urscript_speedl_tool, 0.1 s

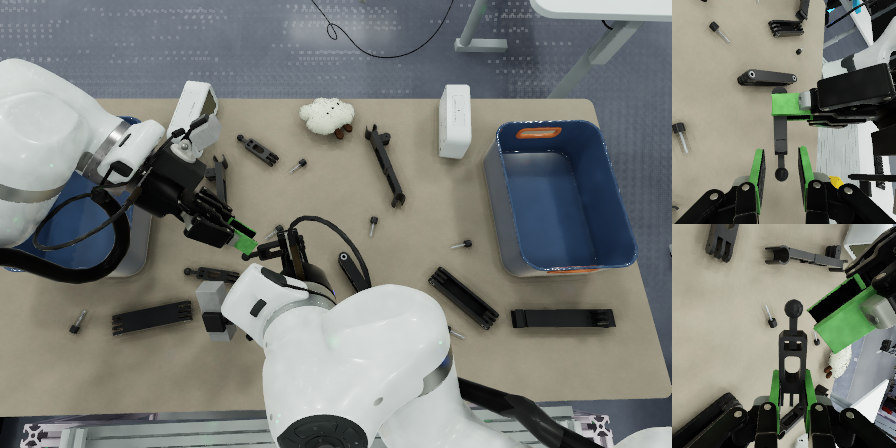R -50 596 171, -18 72 67, -18 -70 69, 22. L -117 579 177, 76 55 -36, 19 -71 -68, 34. Camera 717, 3 94 33, 100 -3 0

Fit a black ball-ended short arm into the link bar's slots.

speedl(in_tool([0.000, 0.000, 0.000, 0.00, 0.00, 0.00]), a=5) # right
rq_move(255) # right
speedl(in_tool([0.014, 0.003, 0.091, -0.08, -0.08, 0.03]), a=5) # left
rq_move(158) # left
